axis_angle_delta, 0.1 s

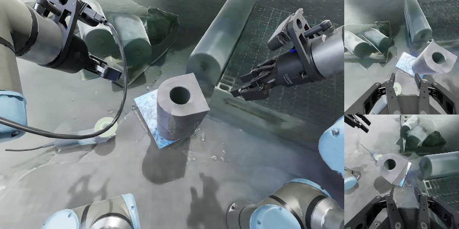R 352 -199 407, 34 44 -83, 80 -60 0, 60. L 394 165 426, 49 -26 -83, -54 -84 -6, 61. Camera 72 2 745, 49 -3 -87, -2 -100 2

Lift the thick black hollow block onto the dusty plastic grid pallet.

right position: -0.2 1.3 0.2; rotation: -0.01 -0.13 0.99 3.9
left position: 0.2 -1.7 0.0; rotation: 0.00 -0.19 -0.98 2.8; gripper: 6.0
